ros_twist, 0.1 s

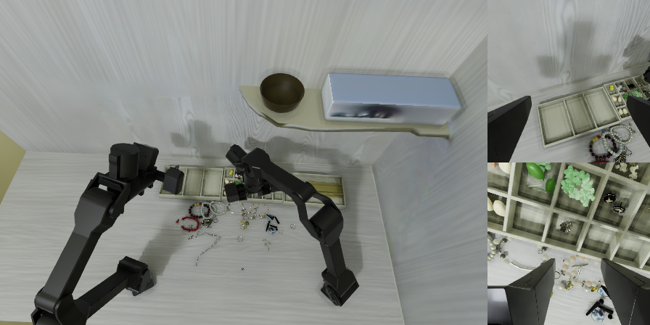R 292 -39 55, -3 -3 -100, 28 -96 2, 42. L 281 226 295, 75 -23 -62, -30 -95 -1, 86. Camera -91 -5 986, 49 0 -87, 4 -100 2

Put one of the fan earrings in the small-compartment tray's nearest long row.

right_twist: {linear: {x: -0.195, y: -0.165, z: -0.018}, angular: {x: -0.01, y: 0.06, z: 1.70}}
right_gripper: {position: 0.038}
left_twist: {linear: {x: 0.000, y: 0.000, z: 0.000}, angular: {x: 0.00, y: 0.00, z: 0.00}}
left_gripper: {position: 0.086}
